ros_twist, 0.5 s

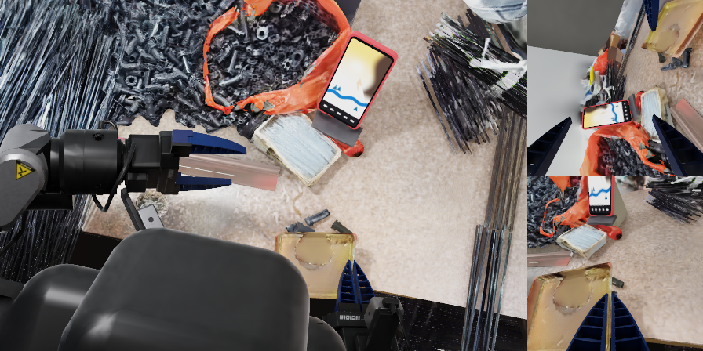R 154 -198 56, 85 23 -47, 14 -97 -22, 4. L 262 14 170, 21 -95 -24, -30 17 -94, 102. Camera 122 -65 1032, 15 3 -99, 20 -98 0

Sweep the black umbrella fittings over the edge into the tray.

right_twist: {linear: {x: -0.135, y: -0.004, z: -0.029}, angular: {x: -0.01, y: 0.02, z: -0.31}}
right_gripper: {position: 0.000}
left_twist: {linear: {x: -0.024, y: -0.086, z: -0.041}, angular: {x: 0.12, y: -0.22, z: -0.28}}
left_gripper: {position: 0.102}
